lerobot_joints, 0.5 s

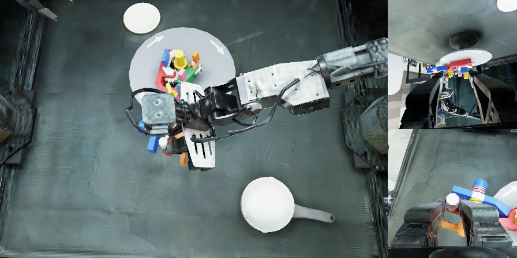R joints 8 6 13 3 31 0, -86 34 171, -12 61 -78, 99 15 -4, 17. L joints 72 -12 28 -41 87 -70, 182 254 220, -36 -58 -73, 85 -53 0, 38. Camera -263 -23 776, 33 1 -95, 2 -100 0
{"right_j1.pos": 8.1, "right_j2.pos": 6.3, "right_j3.pos": 12.6, "right_j4.pos": 3.0, "right_j5.pos": 31.3, "right_j6.pos": -0.3, "right_grip.pos": 26, "left_j1.pos": 72.0, "left_j2.pos": -12.5, "left_j3.pos": 28.0, "left_j4.pos": -41.0, "left_j5.pos": 87.4, "left_j6.pos": -69.7, "left_grip.pos": 59}

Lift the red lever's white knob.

{"right_j1.pos": 8.2, "right_j2.pos": 9.9, "right_j3.pos": 9.8, "right_j4.pos": 2.0, "right_j5.pos": 31.7, "right_j6.pos": -2.0, "right_grip.pos": 0, "left_j1.pos": 72.0, "left_j2.pos": -12.5, "left_j3.pos": 28.0, "left_j4.pos": -41.0, "left_j5.pos": 87.4, "left_j6.pos": -69.7, "left_grip.pos": 58}
